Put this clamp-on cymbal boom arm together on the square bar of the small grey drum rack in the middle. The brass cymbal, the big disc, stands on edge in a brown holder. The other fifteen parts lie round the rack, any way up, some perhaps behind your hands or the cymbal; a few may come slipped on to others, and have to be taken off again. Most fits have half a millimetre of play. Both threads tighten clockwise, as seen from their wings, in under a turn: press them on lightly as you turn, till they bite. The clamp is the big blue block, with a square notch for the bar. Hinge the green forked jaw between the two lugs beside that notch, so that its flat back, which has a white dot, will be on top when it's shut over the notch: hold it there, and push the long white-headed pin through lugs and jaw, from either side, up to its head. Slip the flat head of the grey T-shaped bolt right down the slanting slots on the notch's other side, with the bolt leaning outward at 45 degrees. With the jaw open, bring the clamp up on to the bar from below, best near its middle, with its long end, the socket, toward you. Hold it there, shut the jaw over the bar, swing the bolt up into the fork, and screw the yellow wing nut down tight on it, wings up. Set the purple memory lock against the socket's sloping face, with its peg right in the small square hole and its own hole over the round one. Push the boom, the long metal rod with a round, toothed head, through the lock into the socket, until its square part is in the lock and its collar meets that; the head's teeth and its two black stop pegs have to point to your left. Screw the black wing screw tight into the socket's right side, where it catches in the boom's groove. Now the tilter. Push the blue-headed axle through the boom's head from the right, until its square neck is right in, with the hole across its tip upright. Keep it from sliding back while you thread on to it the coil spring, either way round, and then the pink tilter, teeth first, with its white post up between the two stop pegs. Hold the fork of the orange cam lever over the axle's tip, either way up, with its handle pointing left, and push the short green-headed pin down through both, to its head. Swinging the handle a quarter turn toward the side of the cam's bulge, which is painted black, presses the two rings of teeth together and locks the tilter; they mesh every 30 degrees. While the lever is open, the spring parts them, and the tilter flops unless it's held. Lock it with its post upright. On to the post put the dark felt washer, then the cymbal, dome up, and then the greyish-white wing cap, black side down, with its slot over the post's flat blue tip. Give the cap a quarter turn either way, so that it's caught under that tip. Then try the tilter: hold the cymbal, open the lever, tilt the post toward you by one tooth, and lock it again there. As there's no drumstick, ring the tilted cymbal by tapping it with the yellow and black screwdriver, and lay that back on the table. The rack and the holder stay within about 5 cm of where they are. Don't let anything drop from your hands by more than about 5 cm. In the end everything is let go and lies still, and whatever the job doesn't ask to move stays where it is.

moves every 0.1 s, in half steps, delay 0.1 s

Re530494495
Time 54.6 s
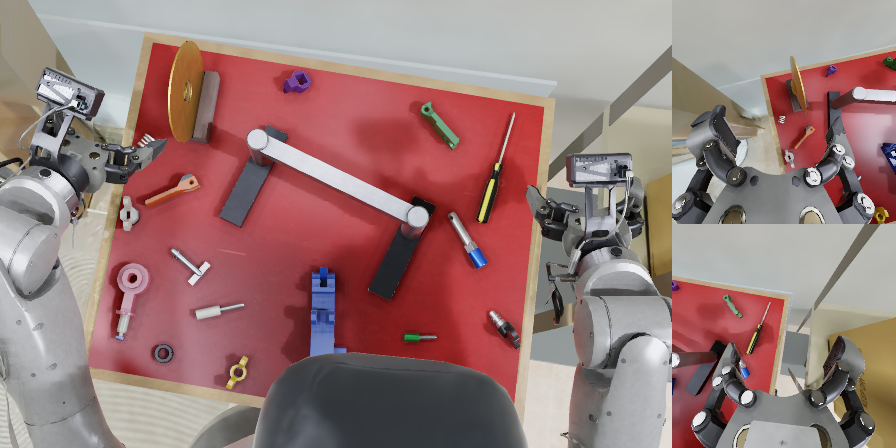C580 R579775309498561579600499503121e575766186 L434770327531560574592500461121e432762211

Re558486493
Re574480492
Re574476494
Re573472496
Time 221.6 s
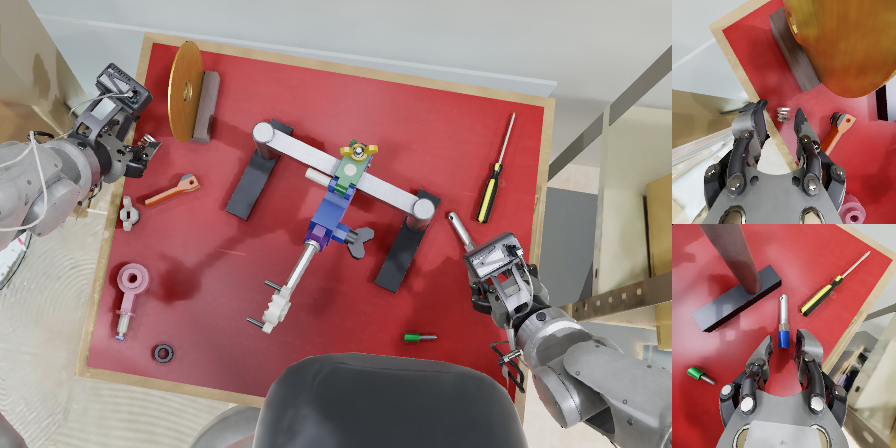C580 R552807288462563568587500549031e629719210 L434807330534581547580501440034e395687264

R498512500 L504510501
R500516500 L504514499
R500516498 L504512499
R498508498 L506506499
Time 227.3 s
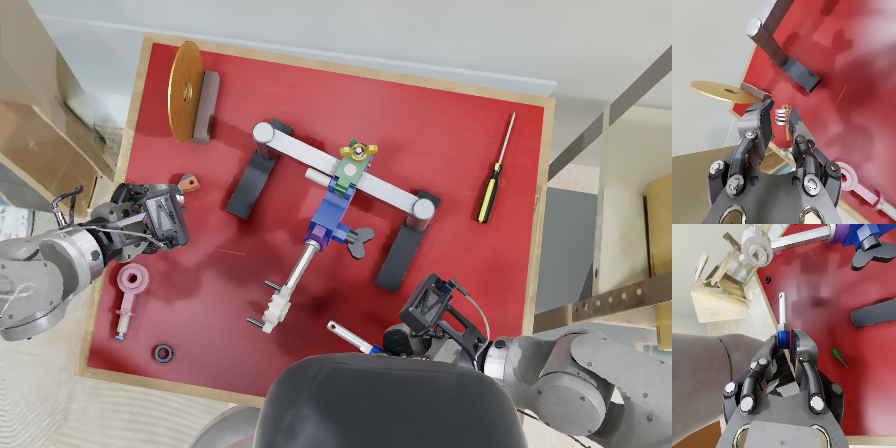C580 R513777254415552511545558568018e630714210 L450788304559560554527549417018e385678251

R461474517498492509490e483526533 L515482468515518503490
R449476520494492510490 L522476460522526505490
R460482515497494507490 L526474451524530505490
R484488512 L526472451524530505490
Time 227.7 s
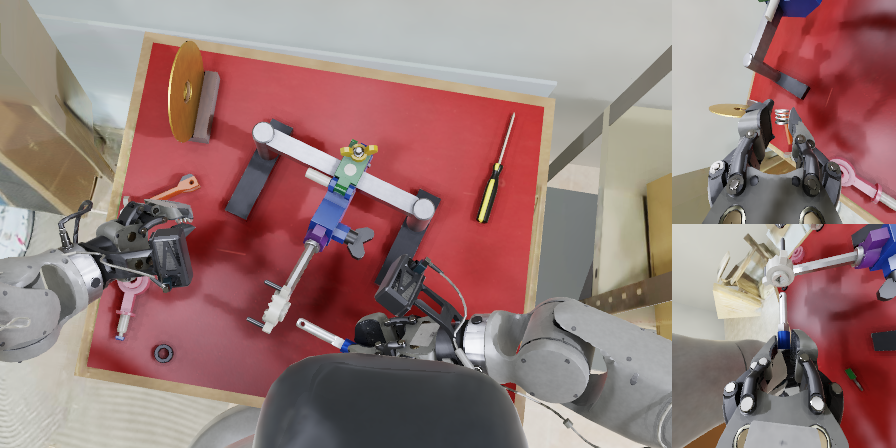C580 R505772256412547502536565567018e627718217 L454784297566554552512561421018e385675251

R497494507 L526474451522530507490
R499496506 L526474451522530507490
R499496506 L526474451524530507490e506484499
R499496506 L524474452524528507490e498486492
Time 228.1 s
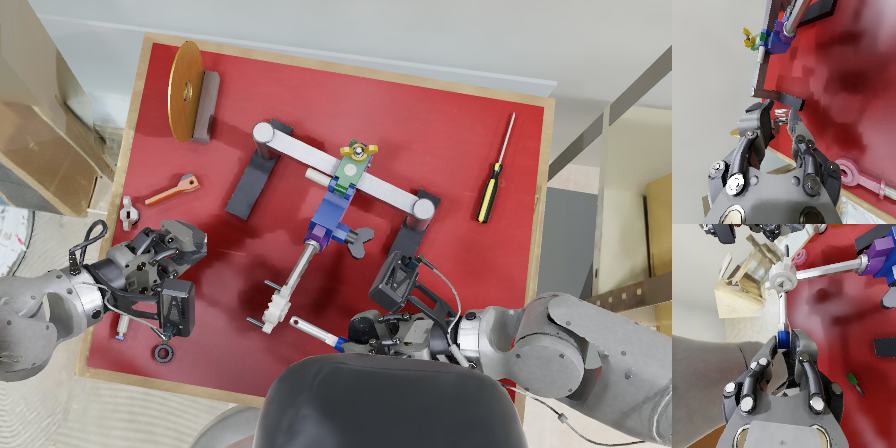C580 R504771256411546502535565568018e626719219 L459778287575549545492574433018e388671252

R499496506 L523472458521524503490
R499496506 L520478463517522504490
R499496504 L516484470515520505490e488494482
R498498502 L509490484509510502490e474506467
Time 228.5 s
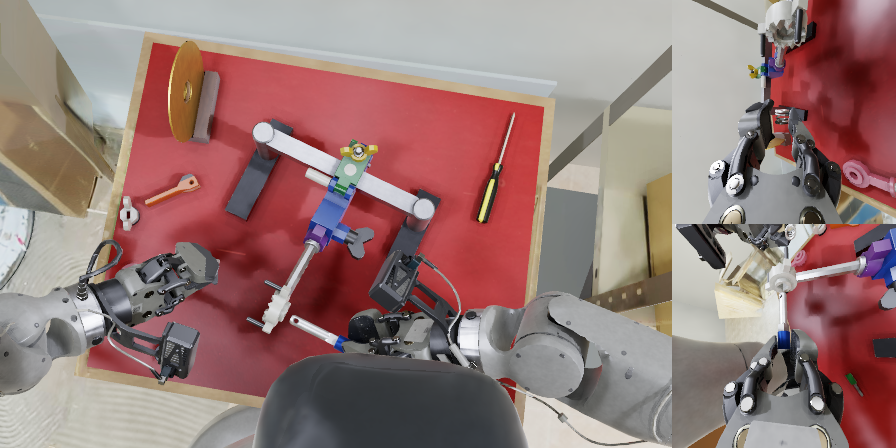C580 R504771257411546502535564568018e626719219 L464774279581546538478582447018e389669252

L509490494506502499490
L514492489504504499490
L515494486
L514494489502504500490e483510479
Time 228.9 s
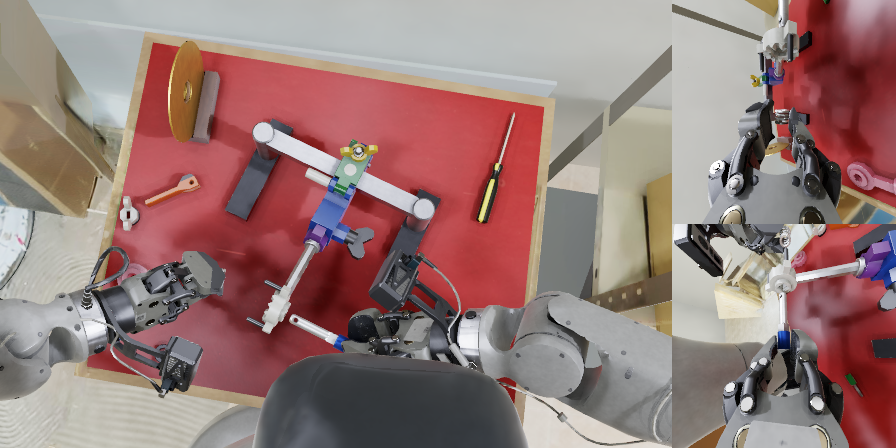C580 R504771257411546502535564568018e626719219 L466772277582545536476584451018e386669248

L514496489504504499490e480512476
L513492495506502499490
L512494491
L510496492
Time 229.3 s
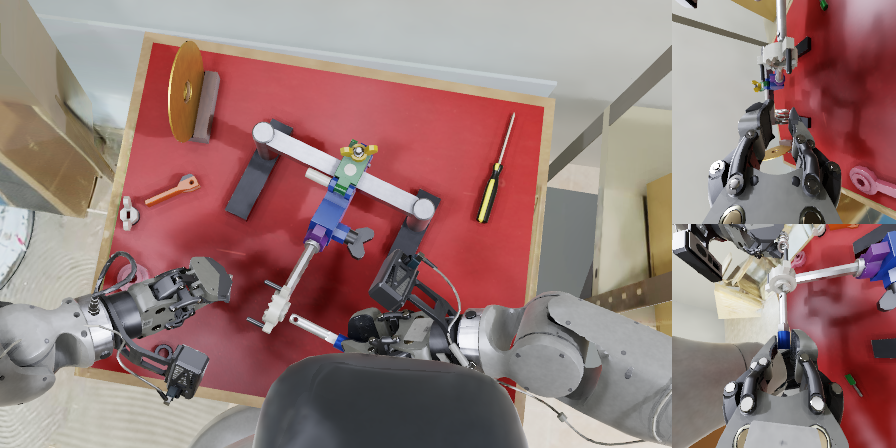C580 R504771257411546503535564568018e626719219 L468772275582544535474585454018e384671246

L507498494e492506490
L503498497e492504490
L502496502
hold
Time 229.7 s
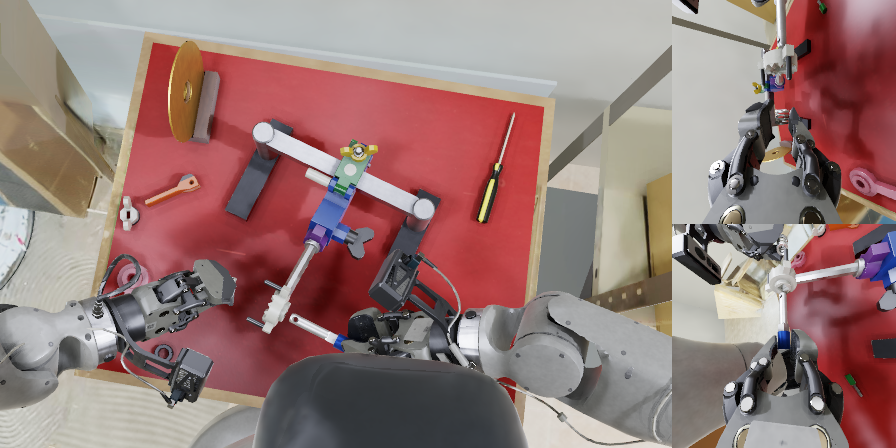C580 R504771257411546503535564568018e626719219 L469771274582545535474585454018e383671245

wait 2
R501498504
R499498506498500502490
R492498508
R486502509
R481500508
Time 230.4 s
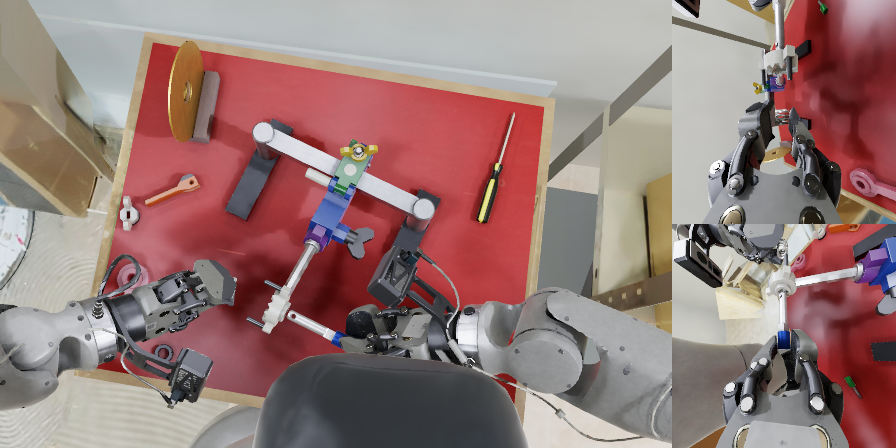C580 R503771258411545502534565568018e626719220 L469771274583544535474585454018e383671245

R482500510
R482500510
R480500511
R480500511
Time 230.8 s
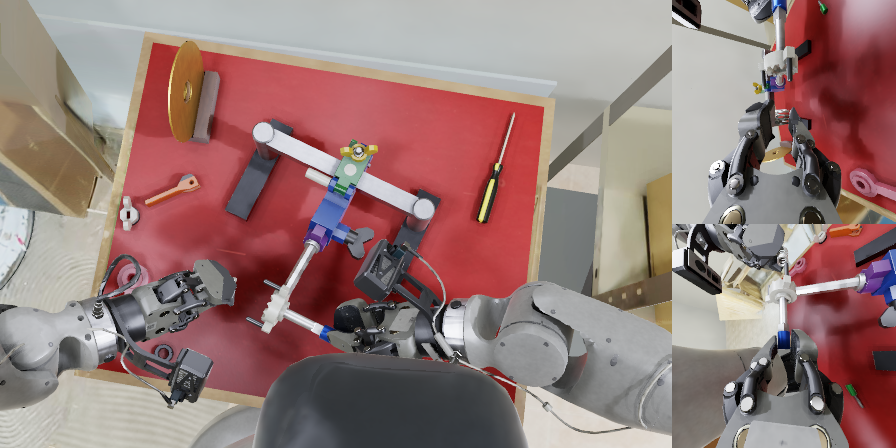C580 R499771260411545502535565568018e623721223 L469771274583544535474585454018e383671245

R480500511
R481500508
R485500507
R487500507
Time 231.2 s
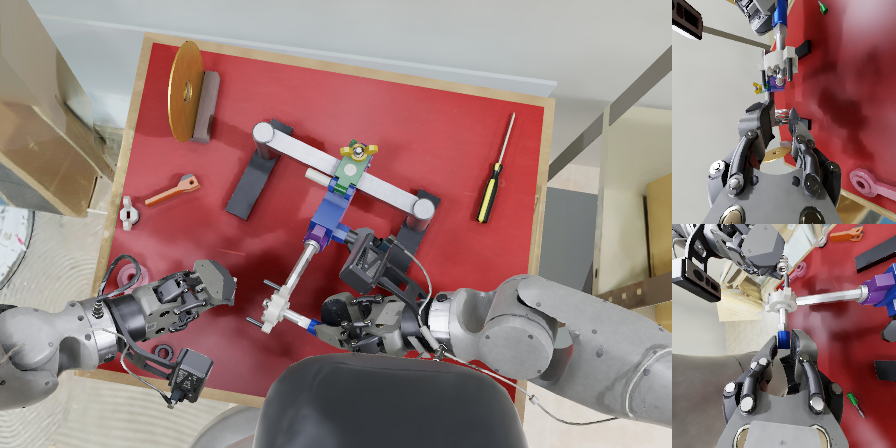C580 R495771262411545502535565568018e621722227 L469771274583544535474585454018e383671245

R487500507
R487500507
R487500507
R493500504
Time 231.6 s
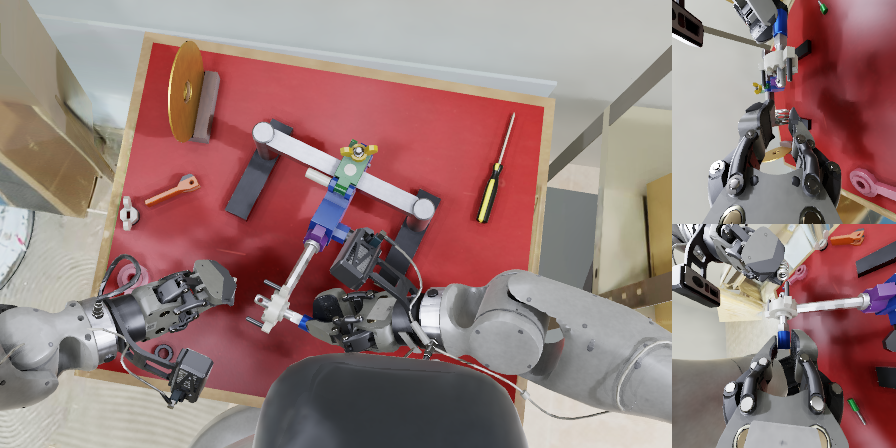C580 R493771263411545502534565568018e619723229 L469771274583544535474585454018e383671245

hold
hold
hold
R498500500494500501490
R496500501489500505490
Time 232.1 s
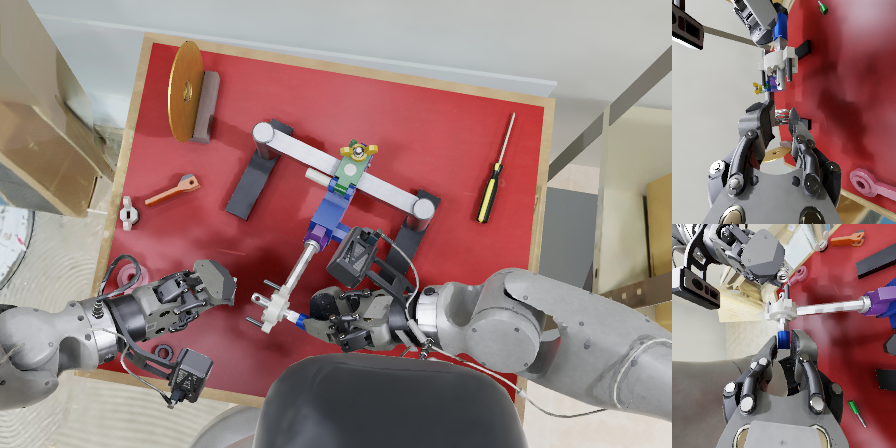C580 R492771263411545502534565567018e619724230 L469771274583544535474585454018e383671245

R495502503493500504490
R491502504
R489502505
R489500505
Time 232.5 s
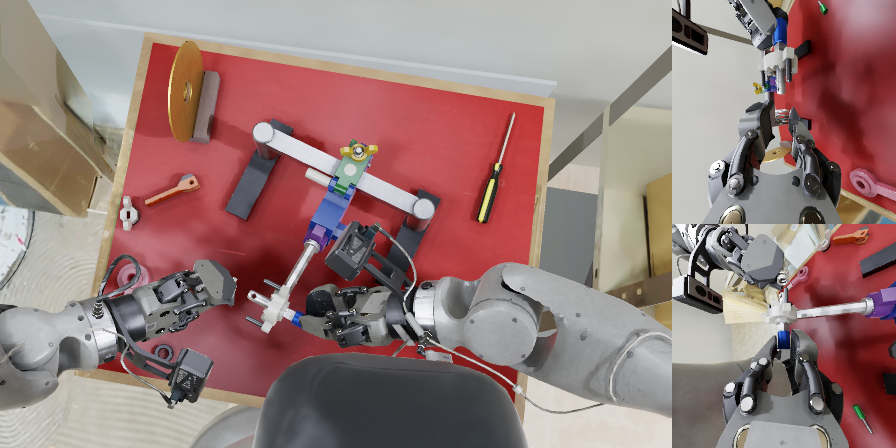C580 R491770264410543501533568565018e617725231 L469771274583544535474585454018e383671245

R487500505
R487500505
R493500504
hold
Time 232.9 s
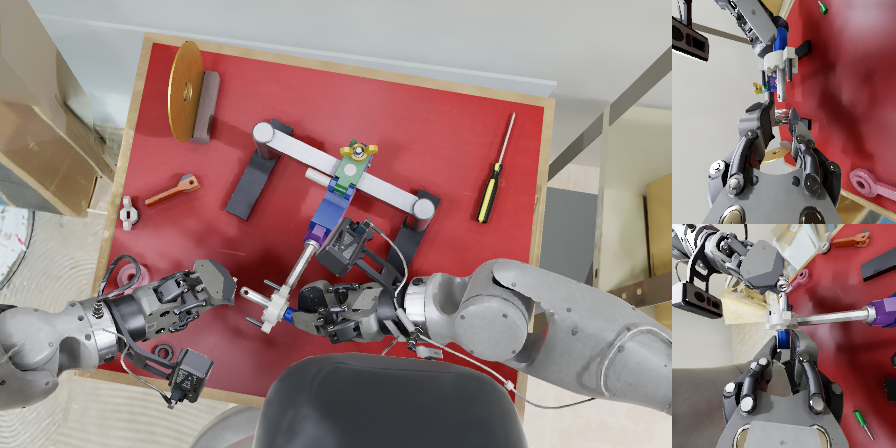C580 R489770265410543501533569565018e616725232 L469771274583544535474585454018e383671245

hold
hold
L503500497501498496490
L505500497502492491490
L509502496501492496490
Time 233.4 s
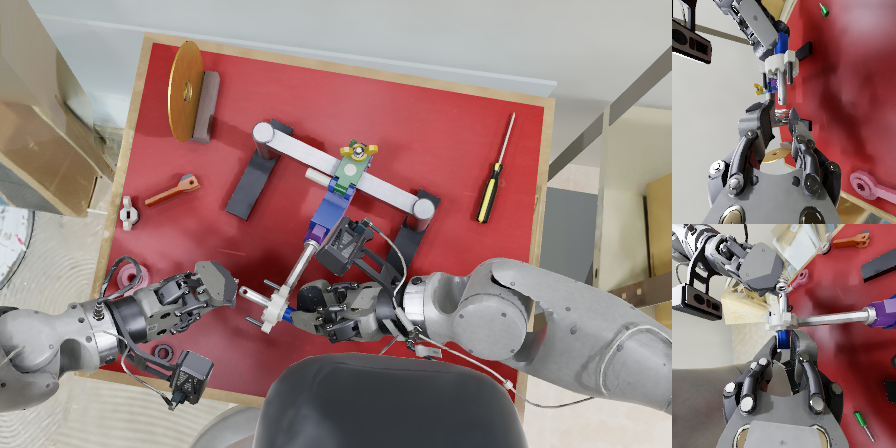C580 R488770265410543501533569565018e615725233 L470771274583542536476586454018e382672244

L513502493
L518498490
L517500492e492516490
L509500496e492512490
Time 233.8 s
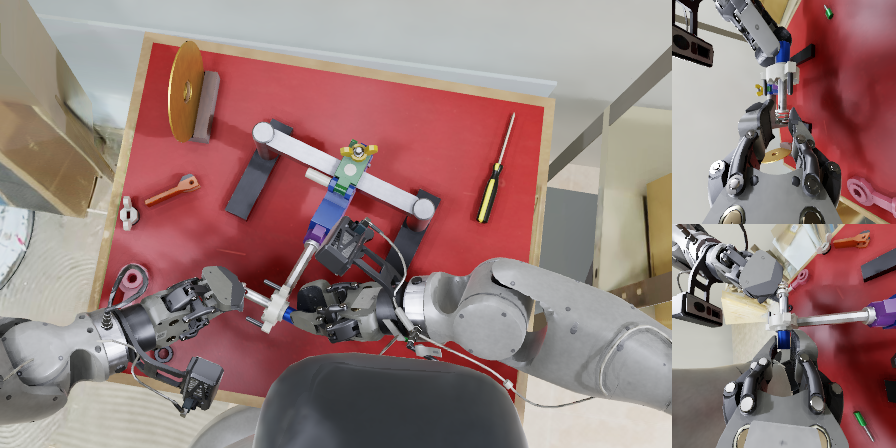C580 R488770265410543501533569565018e615725233 L472771272583541538478586454018e381675243

L507500496
L511500495
L511500495
L511500495
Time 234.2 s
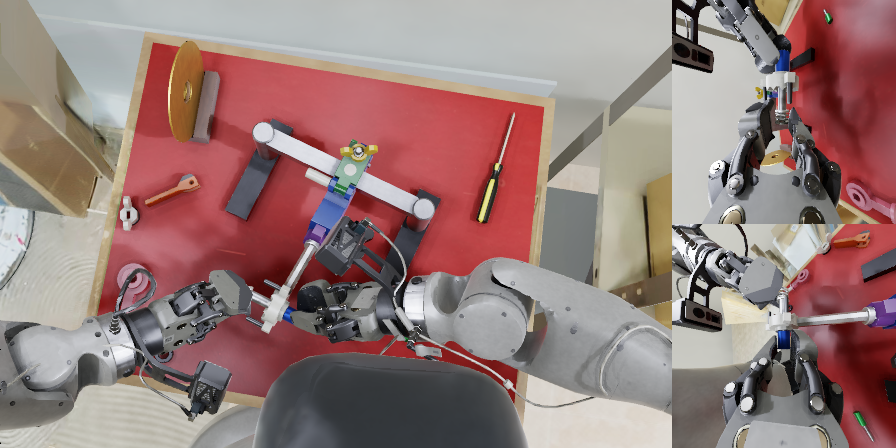C580 R488770265410543500533569565018e615725233 L474771271583541538478586454018e380678242

L511500493
L511500493
L507500496
hold
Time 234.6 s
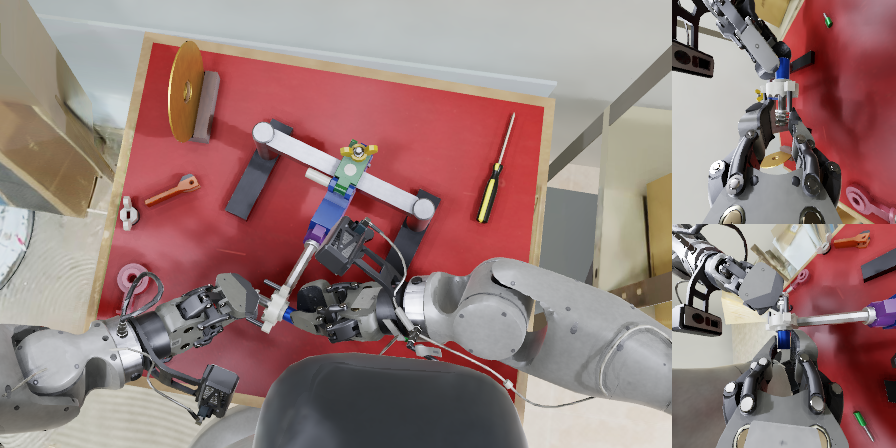C580 R488770265410543500533569565018e615725233 L476771270583541538478586454018e379679242

hold
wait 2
L500500500500500500514
L500500500500500500512
L500500500500500500510
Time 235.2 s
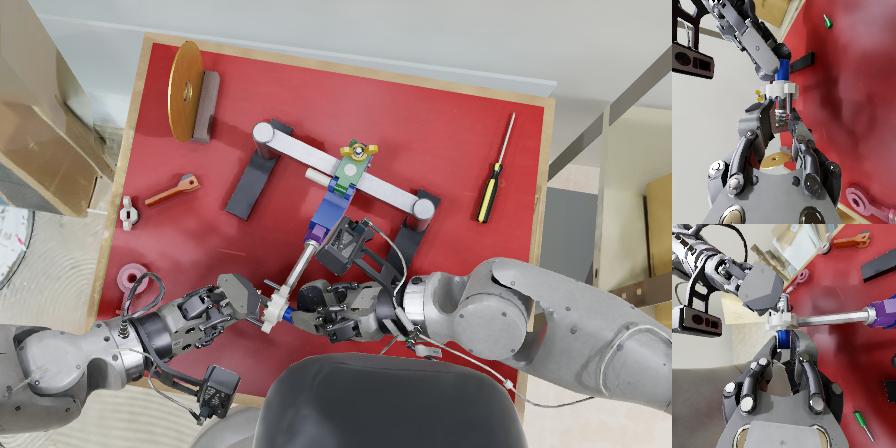C580 R488770265410543500533569565018e615725233 L477771270583541538478586454023e379679242

hold
hold
hold
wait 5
L476502512498500500529
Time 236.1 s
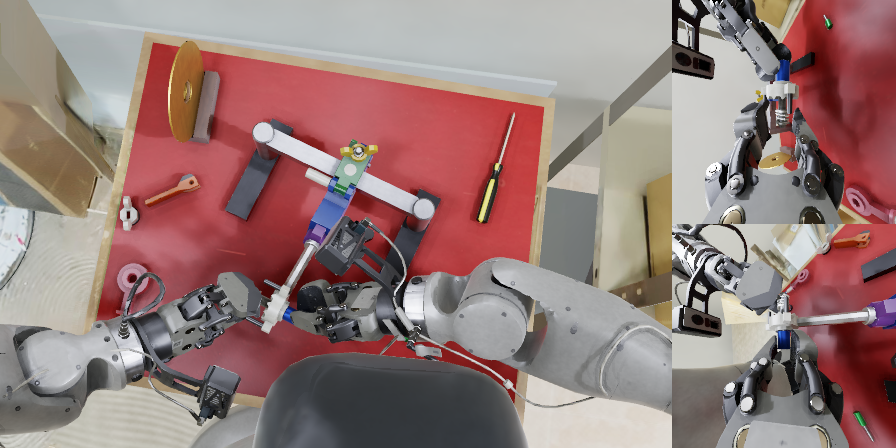C580 R488770265410543500533569565018e615725233 L477771270583541538478586454029e379679242

L454502523498498500529
L444514527490486500519
L449522520480476500500
L457524512473472500500
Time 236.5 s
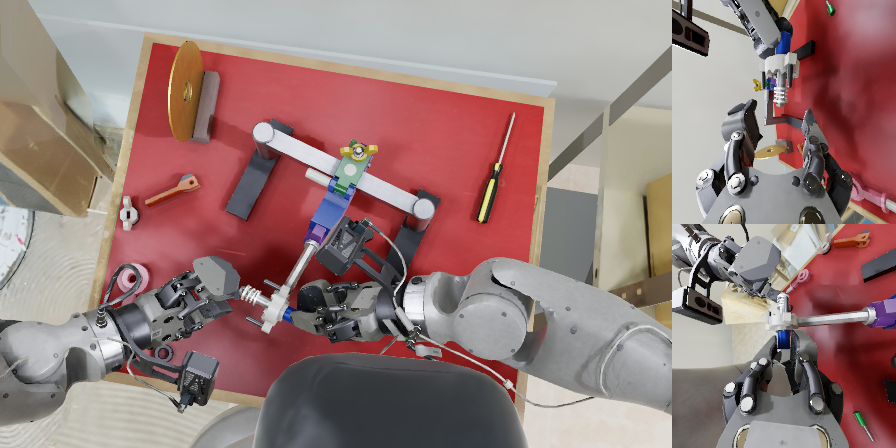C580 R488770265410543500533569565018e615725233 L469773274581543541482583447058e380676241

L463522508473470500500
L468522503475470499500
L470522503475472497500
L468522505473470498500
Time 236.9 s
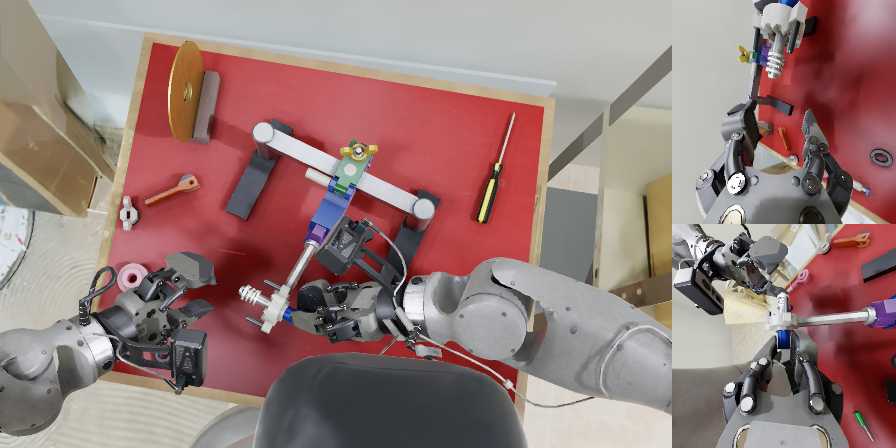C580 R488770265410543500533569565018e615725233 L461777275571551548496572430058e379674240

L469522507473470498500
L468522505475472497500
L468520505475472497500
L468522505473470498500e502492502
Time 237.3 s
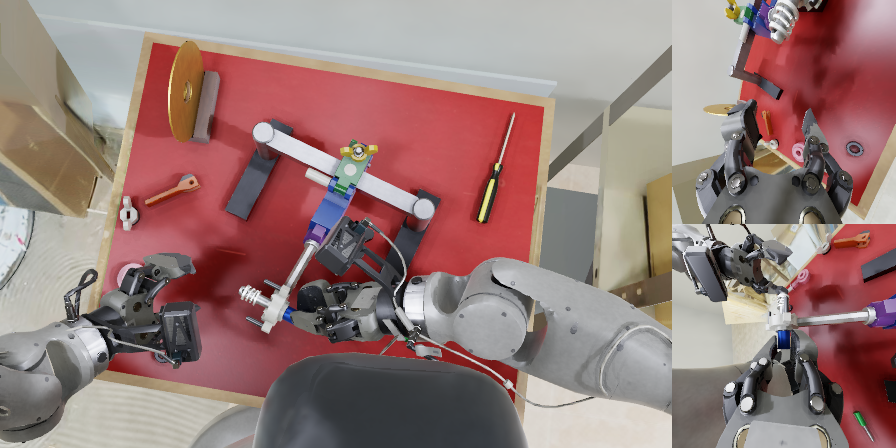C580 R488770265410543500533569565018e615725233 L455782276561560552514557419058e379674238

L471520507475470497500
L470520505475472499500
L469520507475472499500
L469522507475470497500
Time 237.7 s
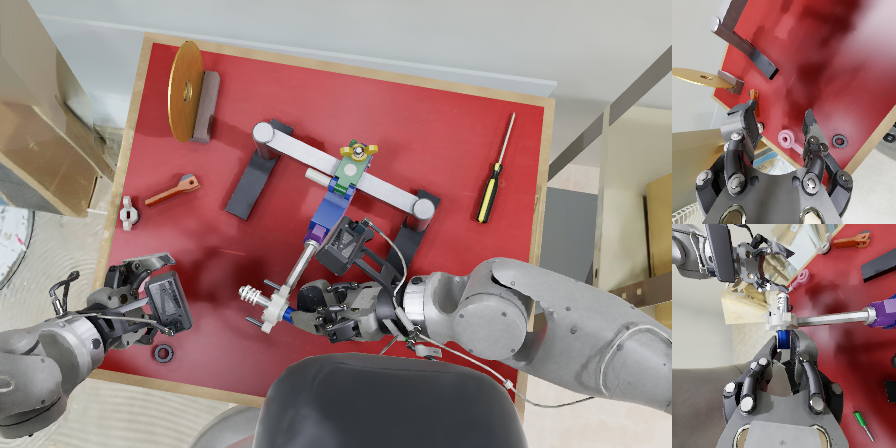C580 R488770265410543500533569565018e615725233 L448787277551569552532540414058e379673238

L467522507475470497500
L465522508475470499500
L465520510475470499500
L468520511475470499500
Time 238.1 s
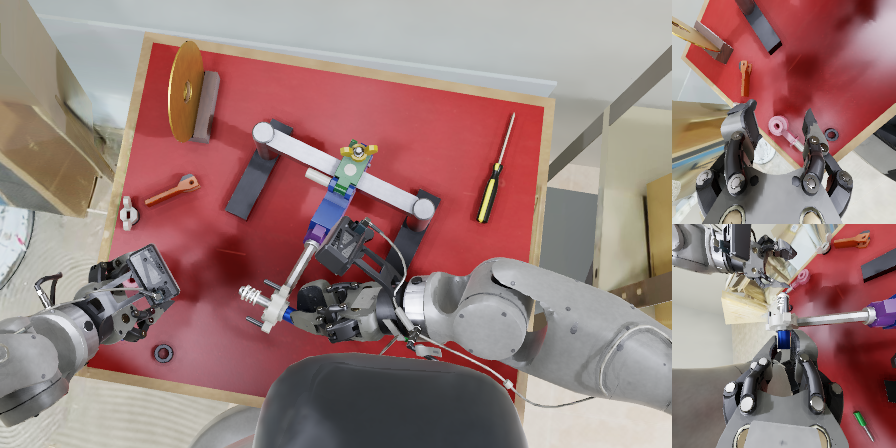C580 R488770265410543500533569565018e615725233 L442792278541578547551523417058e378673236

L468520511475472499500
L470518511477472497500e500502502
L470516513479474499500e500504502
L477514507486484501500
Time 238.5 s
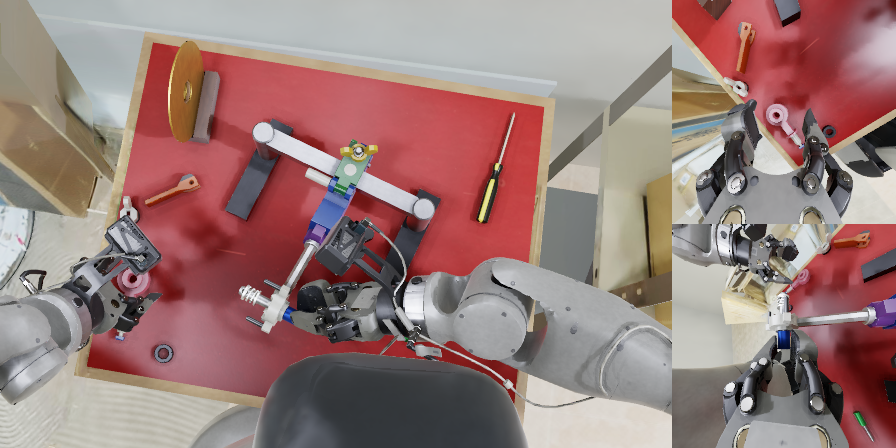C580 R488770265410543500533569565018e615725233 L436796279533586540568508427058e377675234

L487514505492488500500
L490516502492490500500
L492514502494492499500
L492512502496494499500
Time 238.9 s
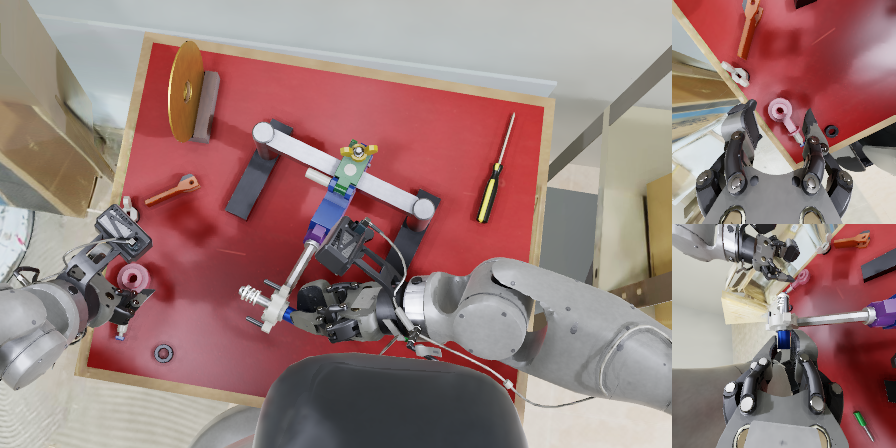C580 R488770265410543500533569565018e615725233 L433799280530588536574503432058e376677233

L492514500494494499500
L492514502494494499500
L495510503496494499500
L496506501
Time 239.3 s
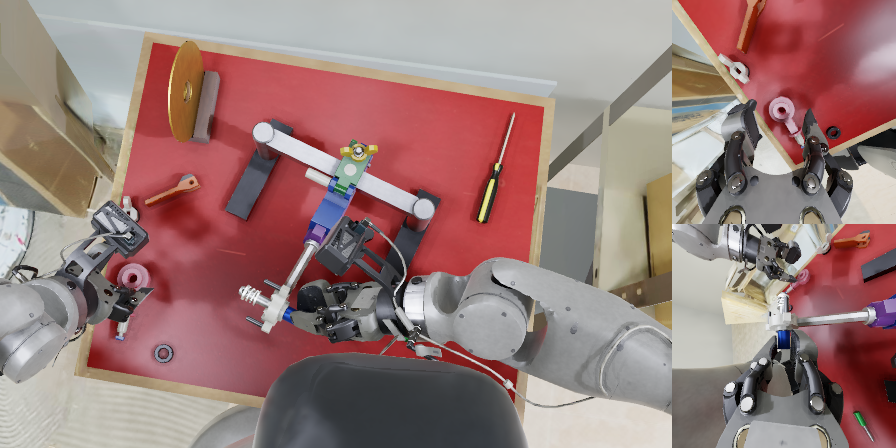C580 R488770265410543500533569565018e615725233 L432801280529589534576500435058e375680232

hold
hold
hold
L498514500
L498524500
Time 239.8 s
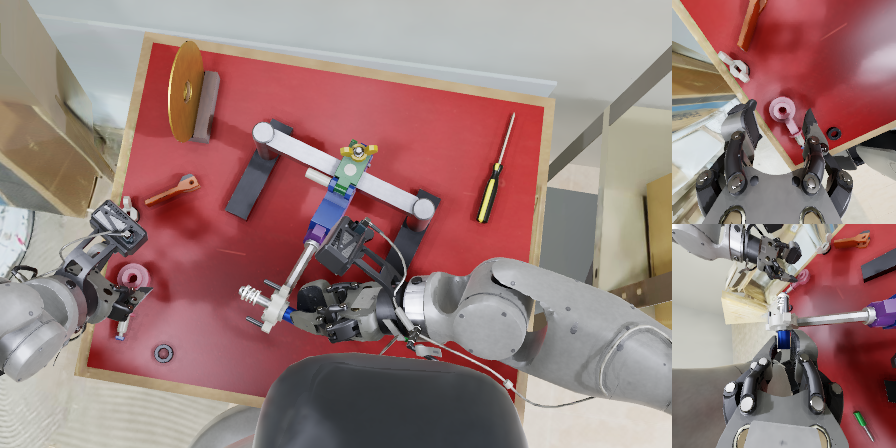C580 R488770265410543500533569565018e615725233 L431802280529590534577500436058e374682231

L500528500
L500522500
L498520500e512488544
L501514496
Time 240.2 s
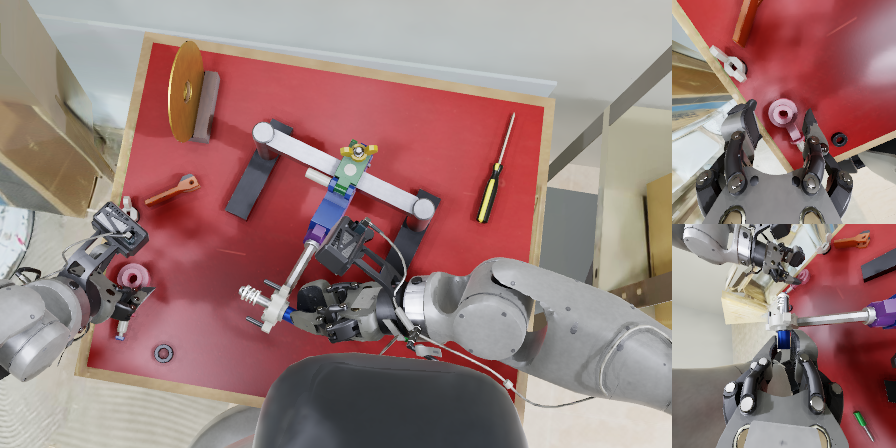C580 R488770265410543500533569565018e615725233 L431806281529589534577499437058e373689227

L499514494
L500512500
L498514500
L500516498
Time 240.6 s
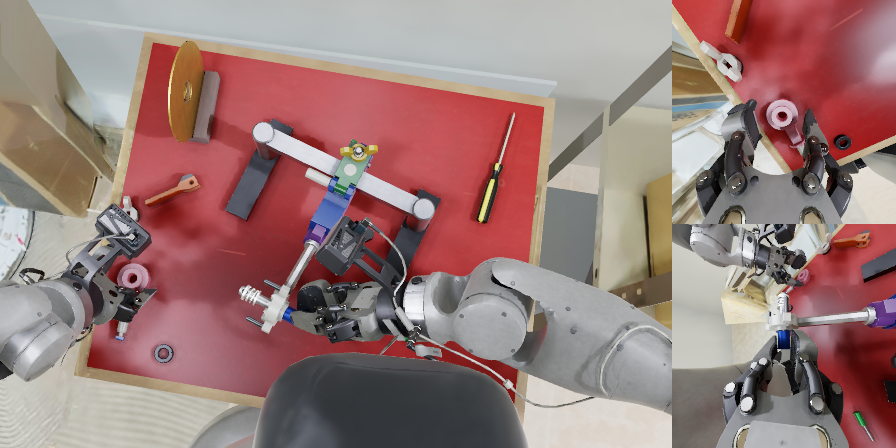C580 R488770265410543500533569565018e615725233 L431809280529590534577499436058e375688233

L500510500
L500504500
hold
hold
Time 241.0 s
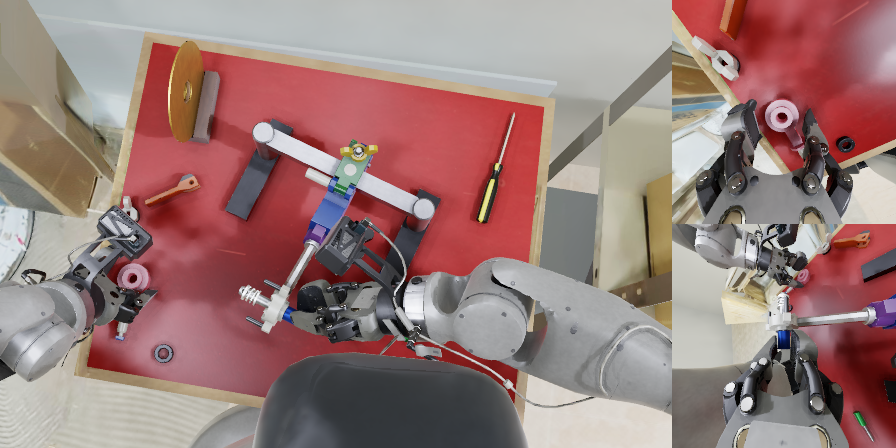C580 R488770265410543500533569565018e615725233 L431811280529590534577499436058e376687236

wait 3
L500500500500500500460
L500500500500500500460
L500500500500500500460
L500500500500500502460
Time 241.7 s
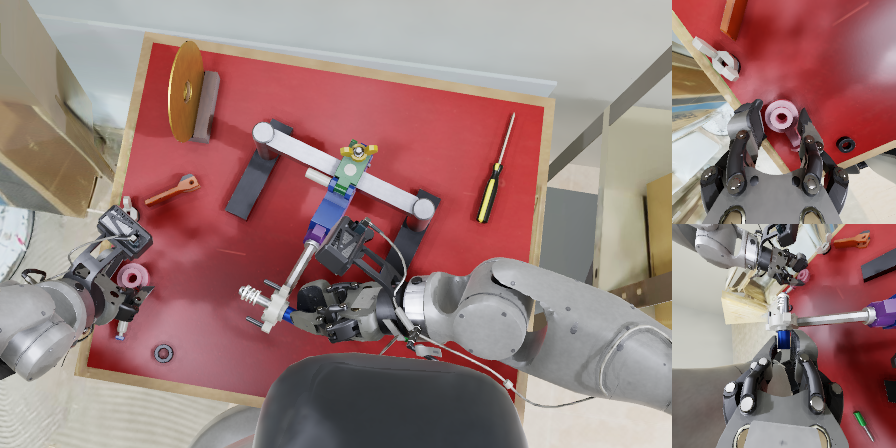C580 R488770265410543500533569565018e615725233 L431811280529590534577499436044e376687236

L500500500500500502460
L502500498498500500460
hold
hold
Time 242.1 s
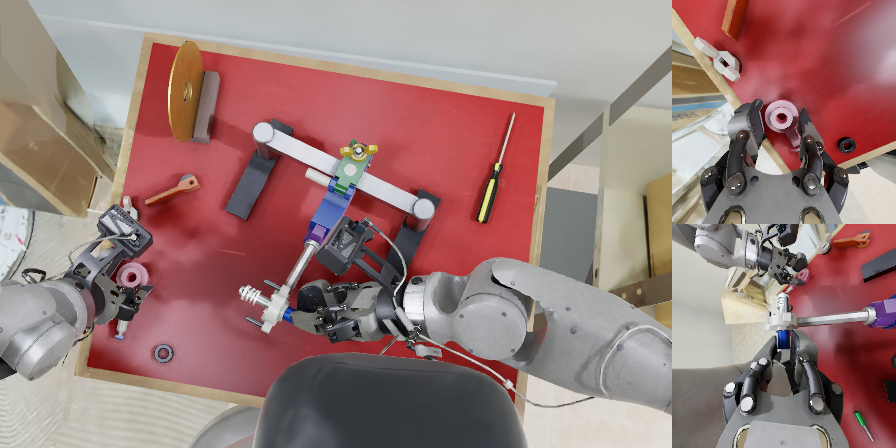C580 R488770265410543500533569565018e615725233 L431811280528590534577500436044e376687236

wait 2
L509478502497500497490
L516454507496498493490
L540452522492494483490
L562464531486492474490
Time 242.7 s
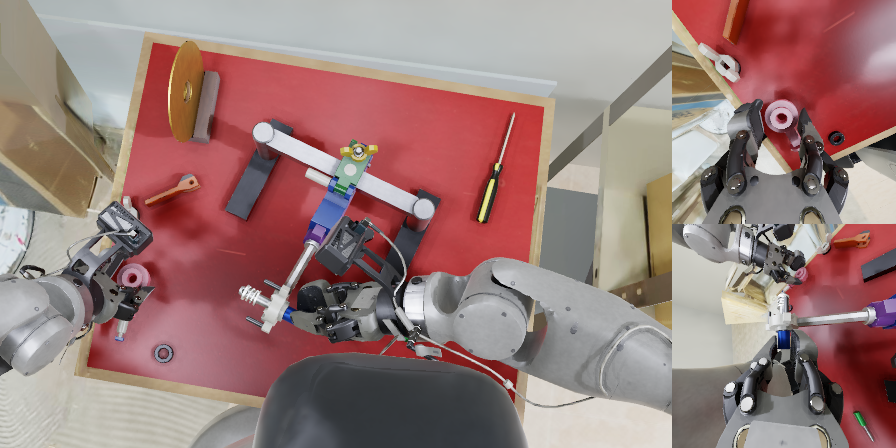C580 R488770265410543500533569565018e615725233 L434806280531590530578494437044e374687232

L545480527490498482490
L540484522488496482490
L554480521483494477490
L540484522490496484490
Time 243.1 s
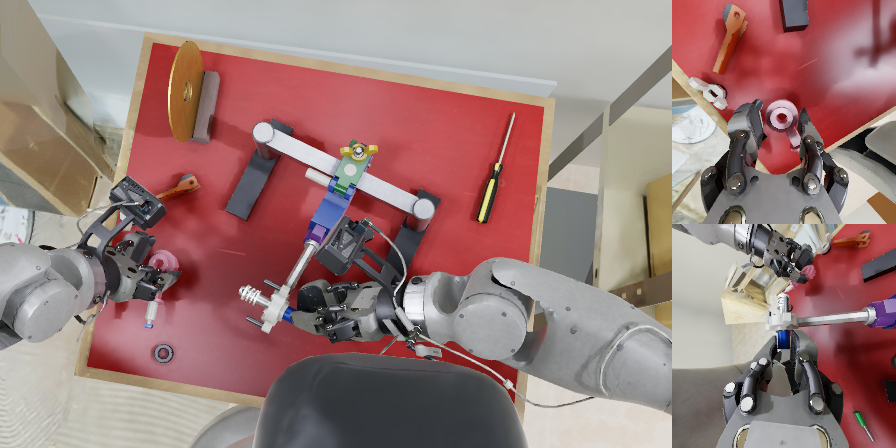C580 R488770265410543500533569565018e615725233 L445801284545587522578474442044e377685238

L534484515490496484490e507506515
L541478511482492475490e507508515
L547472518479492472490
L542476515479492472490
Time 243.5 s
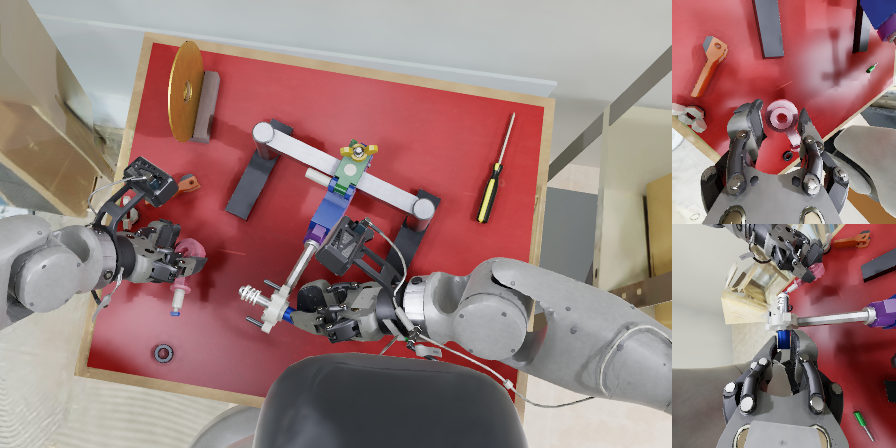C580 R488770265410543500533569565018e615725233 L454796287558580514574456450044e379685243

L539476510479492472490
L534476505480492474490
L529476502480492474490
L527476500479492472490
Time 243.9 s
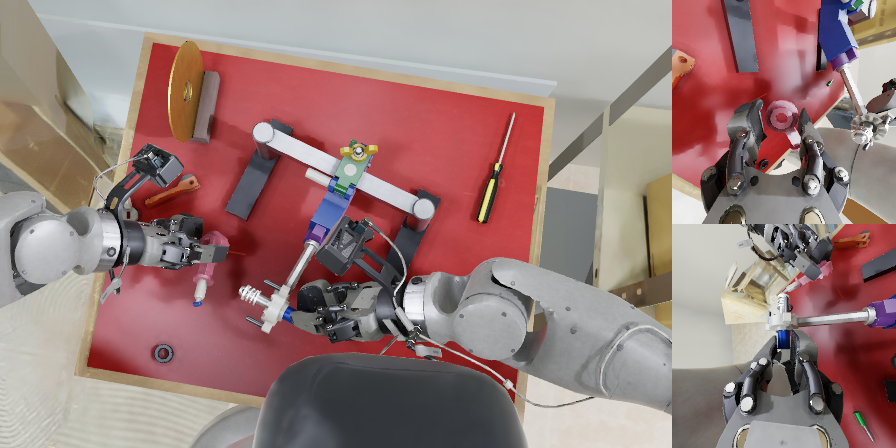C580 R488770265410543500533569565018e615725233 L463790288573568506565434462044e382686248

L524478497479492472490
L521478495479492472490e501522504
L516476490479492472490e498524498
L512476489479492472490
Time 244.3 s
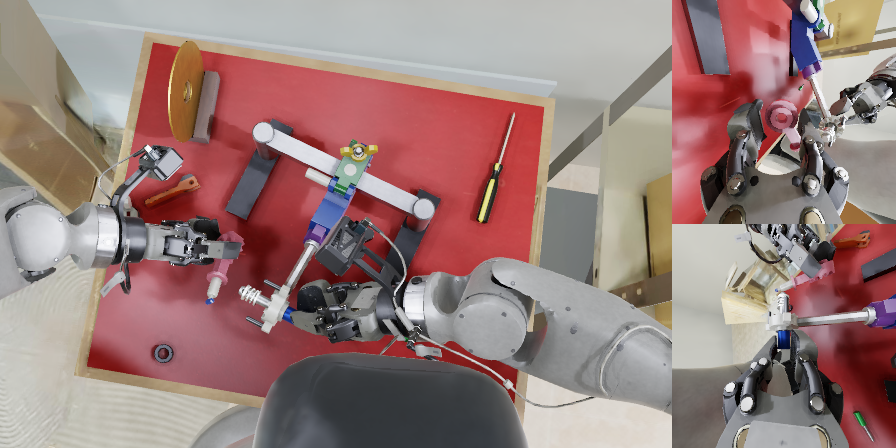C580 R488770265410543500533569565018e615725233 L468784287586551501550417477044e383689250

L507478484477492472490
L504478483477492472490
L499478478479492472490
L494476473479492472490e487528476
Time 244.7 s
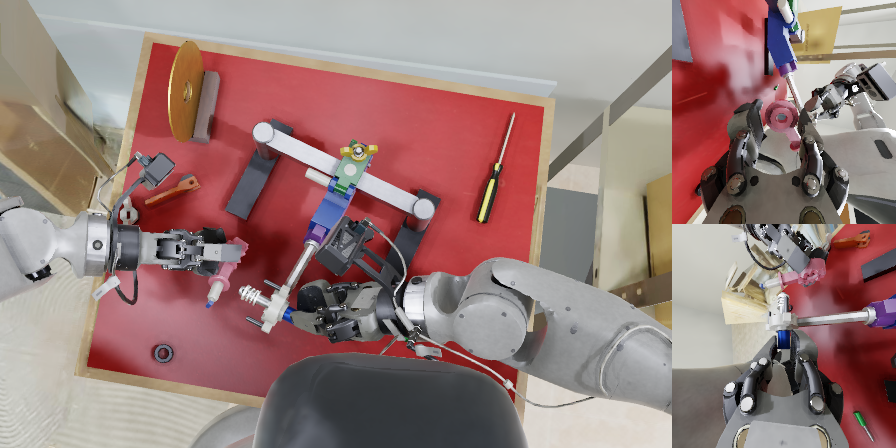C580 R488770265410543500533569565018e615725233 L470777284595531500531405493044e383693250

L489478468477492472490e480530467
L483476469477490472490
L492488473486494483490
L500496484492496494490
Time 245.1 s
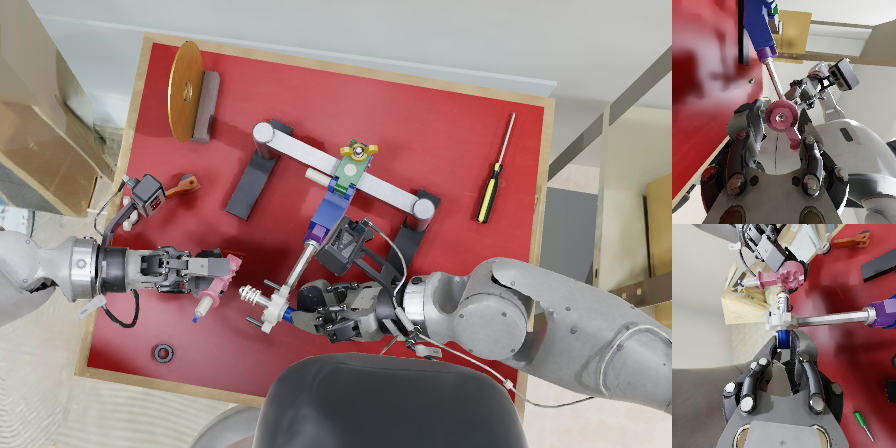C580 R488770265410543500533569565018e615725233 L469772278599512501512401508044e381698246

L506496488495498495490e492512481
L506496488495498495490e491516479
L506496488497496495490
L507496486497498495490
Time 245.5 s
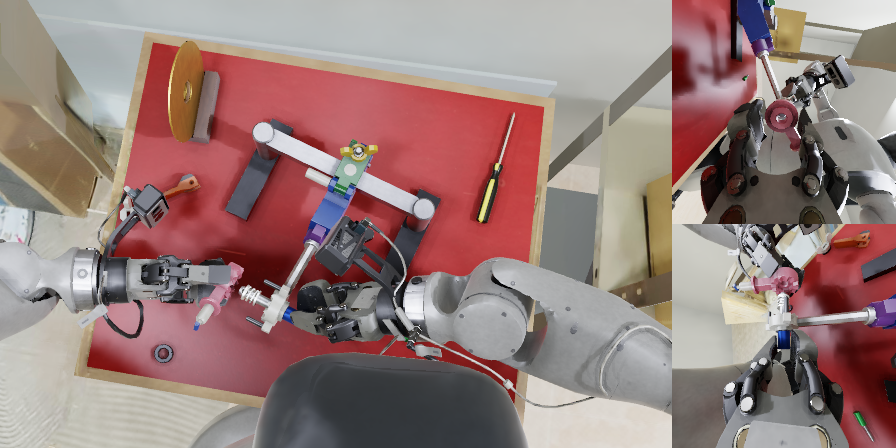C580 R488770265410543500533569565018e615725233 L470771275600508502508401512044e380700244

L503498493
L500500498
Le496506491
Le496506491
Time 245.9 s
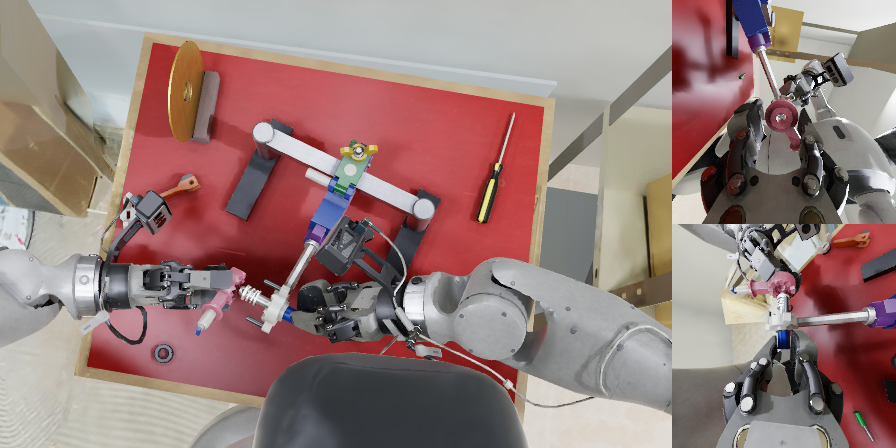C580 R488770265410543500533569565018e615725233 L471771274600506503506401513044e380700243

hold
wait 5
L502502500
L506504499
L513502495
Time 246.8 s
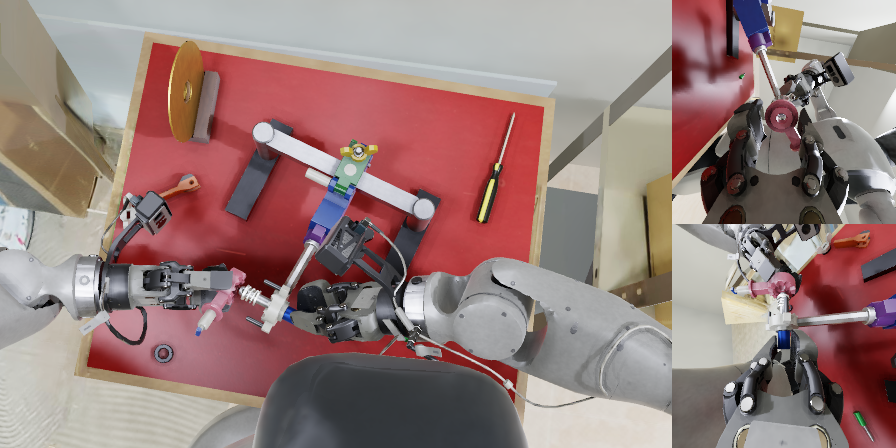C580 R488770265410543500533569565018e615725233 L471771274600506503506401513044e379701242

L519500492
L522498489e495510489
L522500489e495512487
L519498492
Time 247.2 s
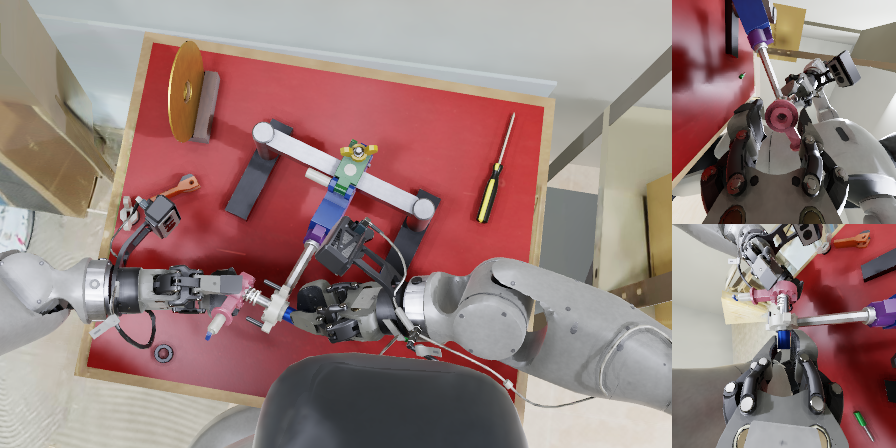C580 R488770265410543500533569565018e615725233 L474771273600507503506401513044e379702242

L518498490
L518498490
L518498490
L515498493
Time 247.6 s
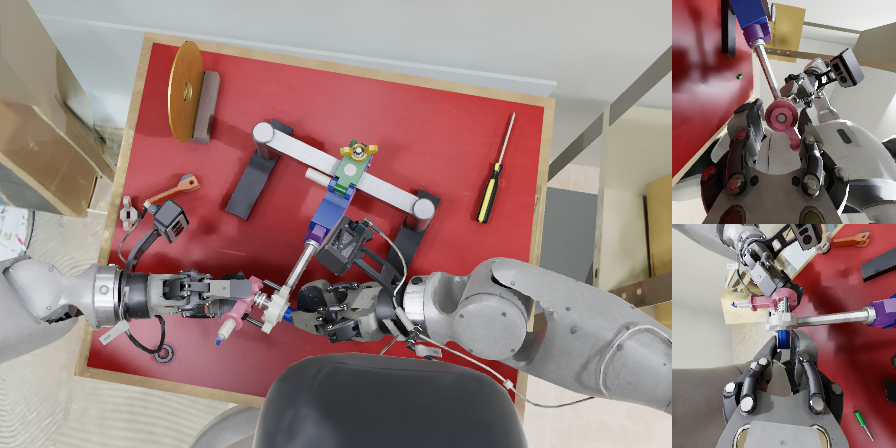C580 R488771265410543500533569565018e615725233 L477771271600507503506401513044e379703241

L515498493e498508490
L516500490e498510490
L513498493
L507500496
